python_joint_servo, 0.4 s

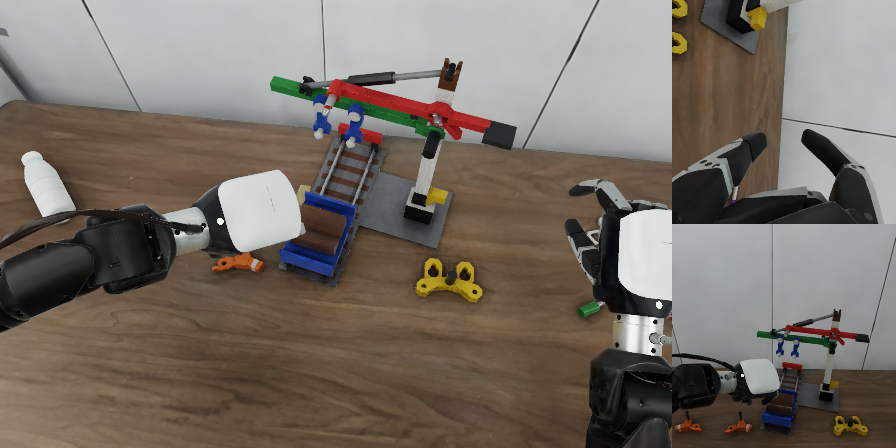R joints -12 -22 -8 -6 -57 -1 1, 527 -302 186, 75 26 -61, 62 6 79, 29, tips -9 131 178, -6 180 173, -12 129 110, -34 125 105, -51 127 109. L joints -53 43 -55 -12 49 -9 -35, 477 91 117, 19 18 -97, 25 -96 -13, 26, tips 53 132 170, 48 180 163, 41 132 105, 62 128 97, 78 128 96. Camera 170 -50 759, 46 6 -88, 12 -99 -1
right.servo_j([-0.206, -0.391, -0.134, -0.109, -0.989, -0.018, 0.017])
right.gripper.move(0.029)
right.move_thumb(-0.009, 0.131, 0.178)
right.move_index(-0.006, 0.180, 0.173)
right.move_middle(-0.012, 0.129, 0.110)
right.move_ring(-0.034, 0.125, 0.105)
right.move_little(-0.051, 0.127, 0.109)
left.servo_j([-0.922, 0.747, -0.951, -0.218, 0.861, -0.162, -0.616])
left.gripper.move(0.026)
left.move_thumb(0.053, 0.132, 0.170)
left.move_index(0.048, 0.180, 0.163)
left.move_middle(0.041, 0.132, 0.105)
left.move_ring(0.062, 0.128, 0.097)
left.move_little(0.078, 0.128, 0.096)

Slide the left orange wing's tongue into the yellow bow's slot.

right.gripper.move(0.032)
right.move_index(-0.006, 0.179, 0.172)
left.servo_j([-0.887, 0.913, -0.926, -0.148, 0.734, -0.197, -0.503])
left.gripper.move(0.023)
